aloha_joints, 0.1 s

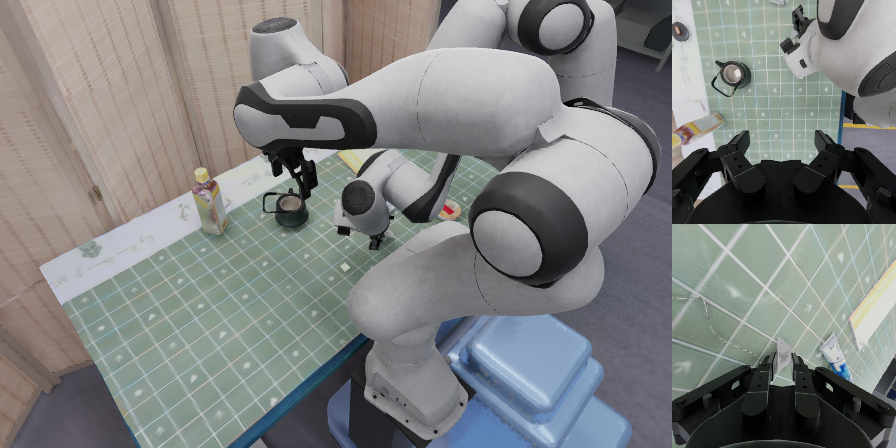R joints 27 18 26 -141 -48 128 11, 290 13 37, 22 -50 -84, 54 -65 53, 21. L joints 0 -41 0 -153 -1 113 46, 336 250 312, 3 -2 -100, -100 0 -3, 85. Camera -243 631 929, 52 -45 -73, -66 -75 0
[-0.003, -0.718, 0.006, -2.667, -0.013, 1.978, 0.801, 1.00, 0.476, 0.314, 0.455, -2.465, -0.830, 2.225, 0.190, 0.24]

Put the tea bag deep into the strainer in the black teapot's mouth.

[-0.003, -0.718, 0.006, -2.667, -0.013, 1.978, 0.801, 1.00, 0.475, 0.332, 0.445, -2.463, -0.855, 2.247, 0.213, 0.24]
